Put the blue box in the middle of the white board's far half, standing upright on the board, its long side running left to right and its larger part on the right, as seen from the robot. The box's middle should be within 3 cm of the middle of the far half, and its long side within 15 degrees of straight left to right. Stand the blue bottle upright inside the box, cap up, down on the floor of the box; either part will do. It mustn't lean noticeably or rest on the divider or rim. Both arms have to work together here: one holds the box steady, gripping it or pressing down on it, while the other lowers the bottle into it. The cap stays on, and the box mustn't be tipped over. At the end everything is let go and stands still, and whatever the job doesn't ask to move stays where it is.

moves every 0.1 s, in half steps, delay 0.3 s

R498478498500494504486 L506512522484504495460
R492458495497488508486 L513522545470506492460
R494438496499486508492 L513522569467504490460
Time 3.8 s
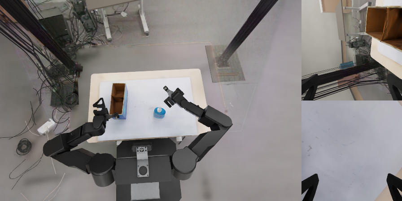C571 R536773349498595531571480567099e605723294 L421726323496537593503593463099e351728255

R494426500503486510500e515436493 L513526569465506490479e516470557
R489430491501484510500e515432493 L509528569465504490495e513456551
R493434485502484504500 L503526566464502494500
R482446477499484508500 L507528567462504491500
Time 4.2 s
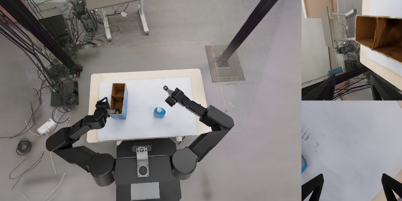C571 R534767348491596528567485573084e606720293 L425731330505555583505583445047e353727262

R474446472499482510500 L515528569463506489500
R472440470501482510500e507454492 L509528571465504490500e526456556
R470446468501484510500e504448494 L507528571465502490500e528446556
R471462460502482506500 L501526566462502495500
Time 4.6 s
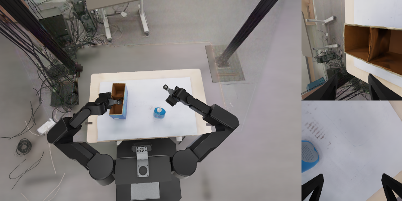C571 R532758345484595526560489579084e608712292 L428736340512572568506568427044e356722271

R463476453499482508500 L509528569462504491500
R458486447497480510500 L513530569463504489500
R455486449499480510500e496478504 L507530569462502491500e558454566
R470490466500486506500e496474504 L497516550478496497500e537452541
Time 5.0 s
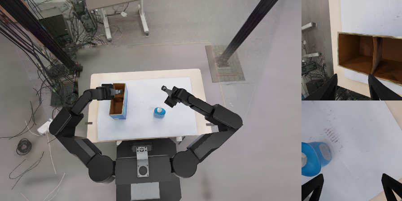C571 R526747339473594523551493586084e609704291 L431742353522587544504544410044e364713284

R476496468500488502500 L491512545482496499500
R472504466498488504500 L500514536478502495500
R469506460498486504500 L505520546476498494500
R478504472498490504500 L506510530486500497500e542470531
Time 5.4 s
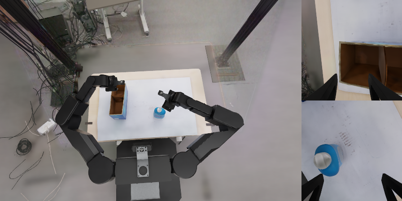C571 R520745332466592520543496590084e608702291 L434747362528593524501524403044e374707296

R480506475498492504500e493488508 L496506526490498499500e533466522
R480508477496492504500e493488508 L490504523490500501500
R484506475498490500500 L500504524488498497500
R481500483500492502500 L507508520490500497500
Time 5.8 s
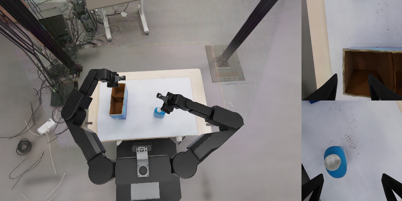C571 R516745328462591519539497592084e608702291 L436750368532594511500512401044e382704302

R481498483500492502500 L499504520492500499500
R481500483500492502500 L499502520492498497500
R481502481500492504500 L499502520494498500500
R483502481500492502500 L501502516494498500500e539478519
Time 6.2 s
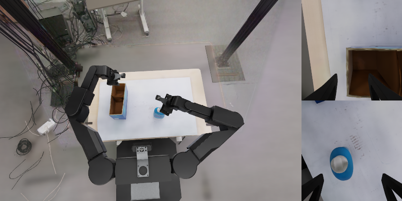C571 R514747325461591516536499593084e608701292 L437752371534594503498504400044e389701307

R487500485500494500500 L499498512e525480510
R489502489 L493494508
R491502491 L500494502
R493502491 L500496500
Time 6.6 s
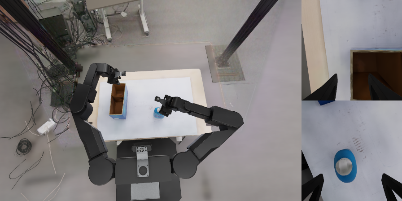C571 R513747323459590516534499594084e607701292 L437753373535594499498500400044e395699310

R493502491
R494502494
R496500498
L502496500
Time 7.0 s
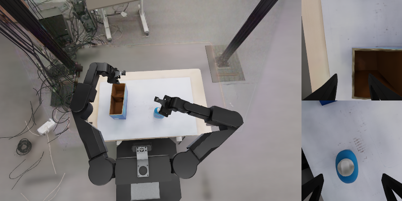C571 R512747323459590515533499594084e607701292 L437753374534594499499499400044e396698310

hold
hold
hold
R494530496498492500500 L500524498
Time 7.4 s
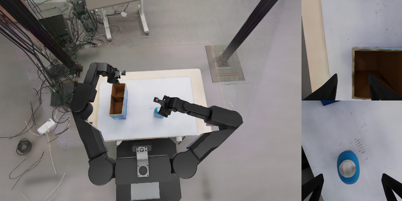C571 R511747322459590515532499595084e607702293 L437753374534594499499499400044e396699310

R491556491498486500500 L500548496
R493570491496488500500 L505562490
R498542498 L503548488
R501532508 L498532494
R501532512502500500500 L496526500
R504538506 L498530498
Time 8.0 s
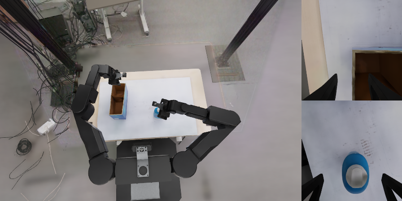C571 R509755319457590511523499597084e606705294 L437759374533594500499500400044e395703310

R505532508 L496536496
R503524510 L500528496
R503522508 L498522498
R503520508 L498522498
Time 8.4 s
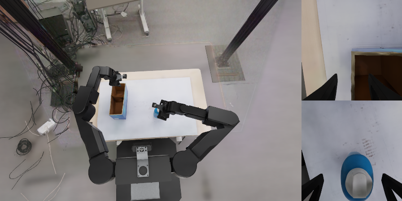C571 R509761319457590510522499598084e605708295 L437764373534594500498500400044e394707310

R503520508 L500524498
R503520508 L498524498e502504500
R503518508500500498500 L500520498e504500502
R503512508 L492518497
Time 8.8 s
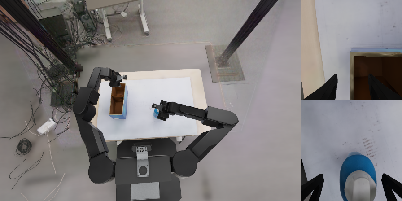C571 R509764319457590510522499598084e605709295 L437767373534594500499500400044e394710310

R503506510 L494508502
R503504510 L494508500
R503504510 L494506502
R503504510 L494508500
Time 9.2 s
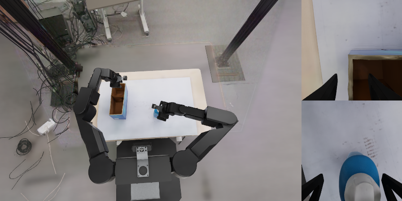C571 R509766319457590510521499598084e605710296 L438769373536593499498500400044e394710310

R503504508 L498506500
R502502504 L498504500
hold
hold
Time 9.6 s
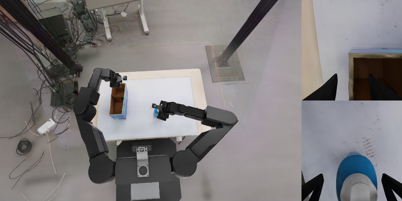C571 R509766320457590510521499598084e605710296 L437769373535594499499500400044e394710310

hold
hold
hold
R500500500500500500460 L500502500500500500460
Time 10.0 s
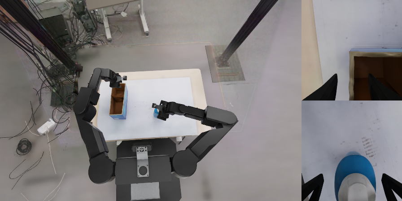C571 R509767320457590510522499598084e605710296 L437769373534594499499500400044e394710310

R500502500500500500460 L500502500500500500460
R500500500500500500460 L502500500500500500469
R500500498498500500460 L502498500500500498489
R500500498498500500460
R500500500500500500460
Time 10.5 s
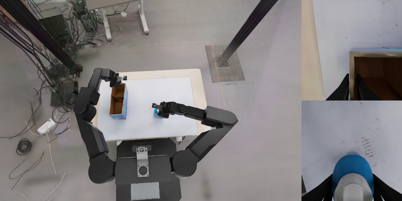C571 R509767320457590510522499598051e605710296 L437770373534594500499500400011e394710310

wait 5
R500470502500498500490 L502492500500488500497
R498440504500494500490 L502484500500476500497
R495434510504494502490 L497486488500486504497
R492418528510496505490 L493482491502486502497
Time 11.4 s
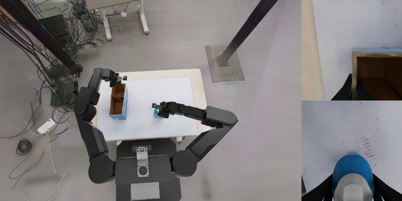C571 R509767320458590509522500598051e605710296 L437769374535594500502500400003e394710310

R492416528506494502490 L500480496502480500497
R490406535508494503490 L507480490500480500497
R490428531508498505490 L503486490500490502497
R492432530508498505490 L505488490502490500497
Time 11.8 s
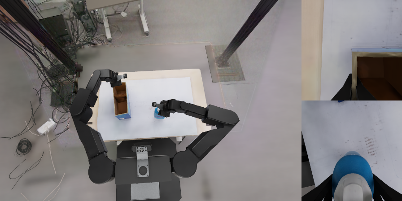C571 R509758319459591504517504598051e604706296 L437768374534594506518499402003e390709307

R494426526504494502490 L504486494502480500497
R489404537510494503490 L505484488500480500497
R492426536510498505490 L505488488500490500497
R492432532508498505490 L511490489500488498497
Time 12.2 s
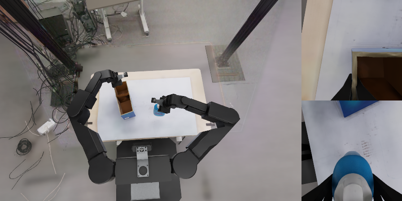C571 R508747322459591502513504599051e603701297 L438766374532594511531500405003e386709305

R492428530504494502490e484446503 L511490493500480498497
R485404539508494505490e478430506 L509490487500478498497
R494430534508500503490 L509490489500488498497
R496446536504500500490 L513492485498488498497
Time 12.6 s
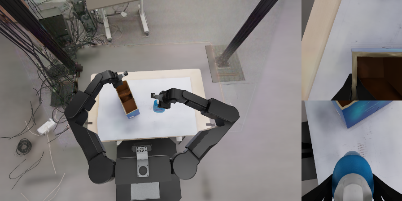C571 R508738326458591501510504599051e601697298 L439765374530594515543500410003e384708304

R493440540502494500490 L513492491498476498497
R485430545506496504490e469444508 L517492487500480498497
R484428559508500505490e466438506 L519492485500478498497
R490436563506498500490 L519494487500472498497
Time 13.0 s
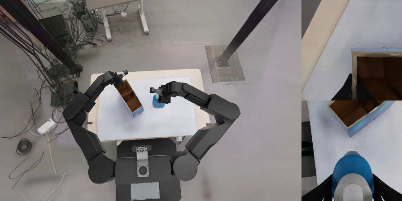C571 R506726332459591499504503600051e597687300 L440764374527594520558501419003e382709302

R488458553 L515494487500484498497
R486466553504500504490 L517494487500482498497e500492500
R486470557504496502490e457458513 L517494491500468498497e504492502
R481474569502498504490e445454518 L523498484500468500497
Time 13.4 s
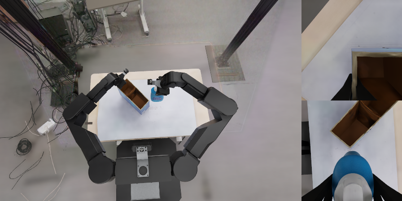C571 R503717342458591498500502600051e589680304 L443763373523594525573500431003e381709302

R485476569506500500490 L529496484500470500497
R490478563504502504490 L535500484500470500497
R490482557502500504490 L535504484500470500497
R487490549e451478515 L531508486500470502497
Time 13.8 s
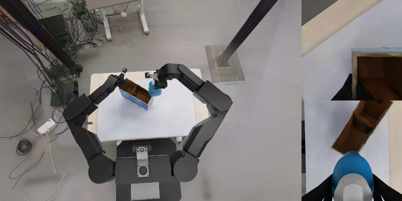C571 R500716351458591496495502600051e580675308 L443763373516594530588500453003e382709303

R487496547502500504490e449476513 L529512486498468502497
R497496544 L527514488498468500497
R493482542504504502490 L523516488500472500497
R494482526 L515514491500484502497
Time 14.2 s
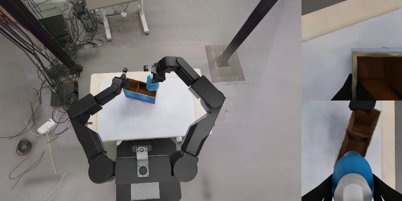C571 R497717361457590495492502600051e572675312 L447763373507594534598500479003e387711306

R493492518 L513512493500488502497e519494511
R497496516e482484499 L508510495500484502497e519494511
R497498518e478482500 L509508493498486502497
R499494514 L508500499502492500497
